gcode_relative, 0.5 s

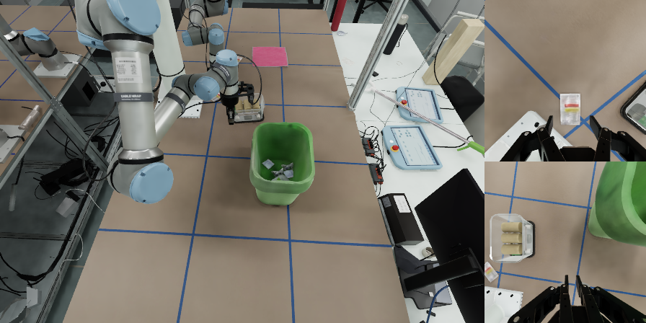R 327 -343 205, 0 0 -100, 14 -99 0, 20. L 205 59 57, -7 -8 -99, 72 -69 0, 78. Camera 425 -1125 1021, -4 57 -82, 100 5 -1

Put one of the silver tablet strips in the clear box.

T2 G91 G1 X-2.7 Y-3.0 Z-23.4 A0.0 B0.0 C0.0 S77.6
